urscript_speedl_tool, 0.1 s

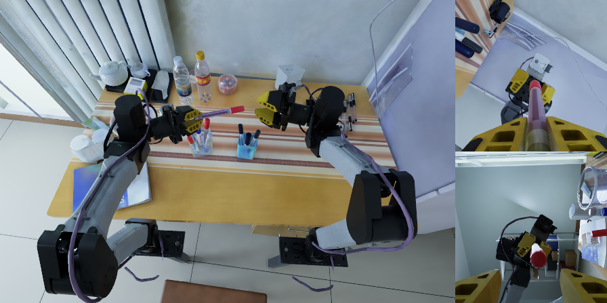R 98 539 433, -97 -1 24, -1 100 0, 44. L -75 545 399, 89 15 44, -12 -84 53, 14. Camera 826, 1 88 47, 100 -1 0

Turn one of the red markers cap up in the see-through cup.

speedl(in_tool([-0.001, 0.004, 0.050, 0.00, 0.00, 0.00]), a=5) # right
rq_move(137) # right
speedl(in_tool([-0.001, -0.001, -0.005, -0.01, 0.03, 0.00]), a=5) # left
rq_move(230) # left
